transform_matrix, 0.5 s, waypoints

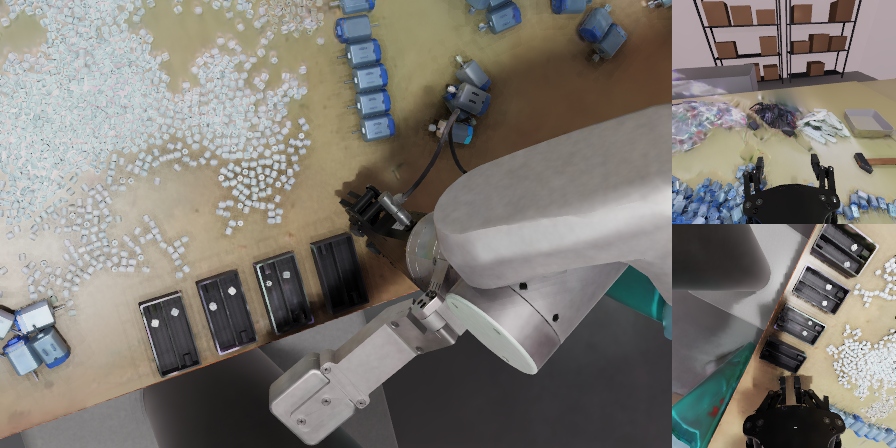R 215 -117 31, -1 0 -100, 88 47 0, 12. L 570 232 254, 96 -13 -26, -14 -99 -1, 70. Camera 346 94 694, -16 -26 -95, -27 -91 30
right matrix: -0.469 0.883 -0.006 0.215 0.883 0.469 0.002 -0.117 0.005 -0.004 -1.000 0.031; gripper: 0.012
left matrix: 0.255 -0.138 0.957 0.570 -0.047 -0.990 -0.130 0.232 0.966 -0.012 -0.259 0.254; gripper: 0.070

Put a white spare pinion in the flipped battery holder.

right matrix: -0.739 0.674 -0.001 0.217 0.674 0.739 -0.004 -0.141 -0.002 -0.004 -1.000 0.029
